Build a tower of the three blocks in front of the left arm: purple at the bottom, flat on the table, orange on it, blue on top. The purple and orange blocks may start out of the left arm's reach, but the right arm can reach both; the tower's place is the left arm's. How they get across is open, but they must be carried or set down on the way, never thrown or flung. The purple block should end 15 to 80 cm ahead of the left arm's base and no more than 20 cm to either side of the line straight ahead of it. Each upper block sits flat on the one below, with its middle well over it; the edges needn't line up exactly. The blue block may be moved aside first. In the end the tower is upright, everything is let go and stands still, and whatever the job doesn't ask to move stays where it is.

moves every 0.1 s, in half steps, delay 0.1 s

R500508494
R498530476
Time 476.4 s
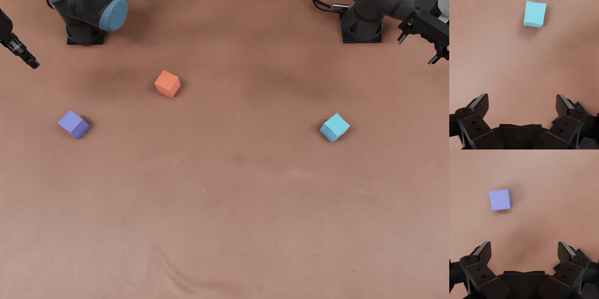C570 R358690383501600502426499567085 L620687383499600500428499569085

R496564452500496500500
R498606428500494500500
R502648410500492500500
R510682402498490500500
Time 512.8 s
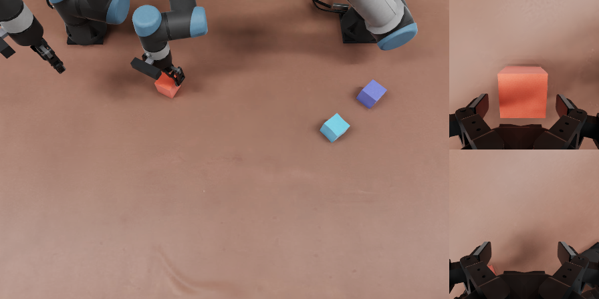C570 R373695383500600500427500569084 L443749402500600500413500549085

L504546496
L504538496
L504530496
L504522496
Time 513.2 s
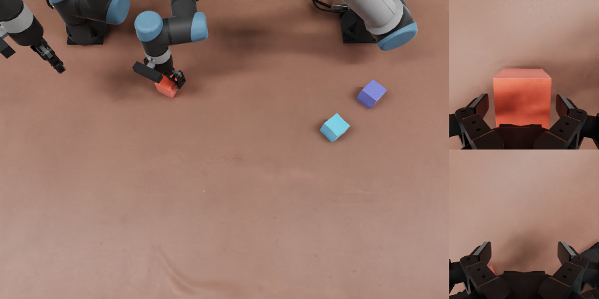C570 R373695383500600500427500569084 L443754402500600500413500549085

L504516496500500500460
L504512496500500500460
L504508496500500500460
L504504496
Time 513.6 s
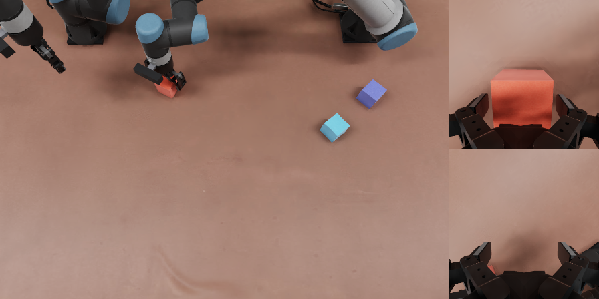C570 R373695383500600500427500569084 L443756402500600500413500549080

L504502496500500500460
L504502496500500500460
L502486496500500500460
L502470498500500500460
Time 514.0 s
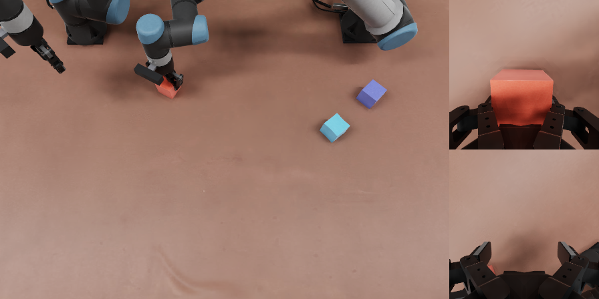C570 R373695383500600500427500569084 L443756402500600500413500549051

L502452498500500500460
L500438500
L498436500
L496440500
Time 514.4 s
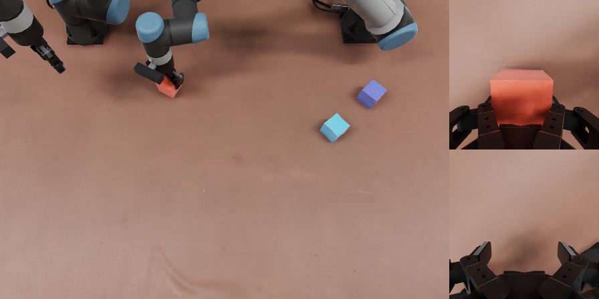C570 R373695383500600500427500569084 L444753401501600500413501549051

L494452500
L494464500
L494472500
L494478500
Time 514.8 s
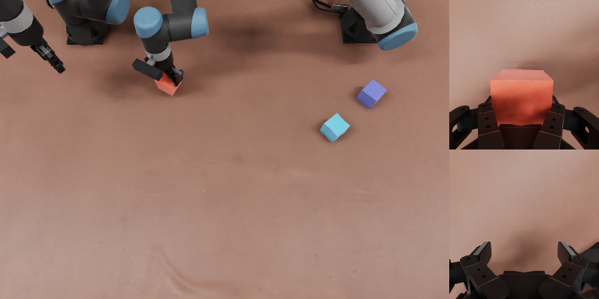C570 R373695383500600500427500569084 L444749401501600500413501549051

L494482500
L494482500
L494484500
L496488500
